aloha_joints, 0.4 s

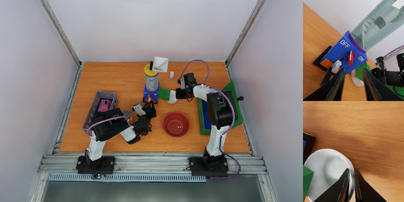R joints 13 113 69 -18 -13 8, 431 -169 37, 39 32 -86, 20 -94 -27, 7. L joints -59 116 34 79 -49 -49, 320 17 119, 98 -18 -6, -8 -70 71, 31. Camera -160 -12 966, 51 2 -86, 1 -100 -1
[-1.035, 2.033, 0.585, 1.378, -0.855, -0.847, 0.34, 0.221, 1.966, 1.198, -0.317, -0.227, 0.134, 0.07]

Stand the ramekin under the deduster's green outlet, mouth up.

[-1.035, 2.033, 0.584, 1.379, -0.855, -0.847, 0.34, 0.306, 1.915, 1.105, -0.230, -0.153, 0.214, 0.00]
